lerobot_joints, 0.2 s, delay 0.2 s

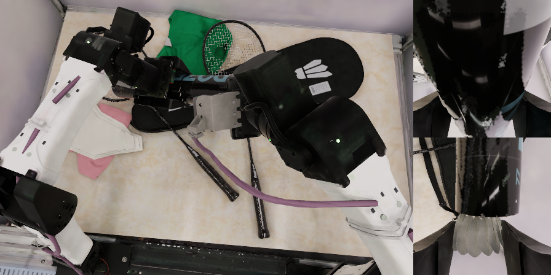R joints 43 106 122 -72 14 -66, 370 -72 292, 54 19 -82, 80 18 57, 51. L joints -14 115 109 -66 25 -100, 416 98 187, 16 -47 -87, 97 -8 22, 62. Camera 154 23 771, 25 2 -97, 10 -99 0
{"right_j1.pos": 42.6, "right_j2.pos": 106.2, "right_j3.pos": 122.5, "right_j4.pos": -72.5, "right_j5.pos": 13.6, "right_j6.pos": -65.9, "right_grip.pos": 59, "left_j1.pos": -14.0, "left_j2.pos": 114.8, "left_j3.pos": 109.3, "left_j4.pos": -66.5, "left_j5.pos": 24.6, "left_j6.pos": -99.9, "left_grip.pos": 72}

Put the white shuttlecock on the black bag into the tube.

{"right_j1.pos": 43.5, "right_j2.pos": 106.3, "right_j3.pos": 123.1, "right_j4.pos": -71.1, "right_j5.pos": 14.8, "right_j6.pos": -64.6, "right_grip.pos": 80, "left_j1.pos": -14.0, "left_j2.pos": 114.7, "left_j3.pos": 109.3, "left_j4.pos": -66.3, "left_j5.pos": 25.1, "left_j6.pos": -99.8, "left_grip.pos": 24}
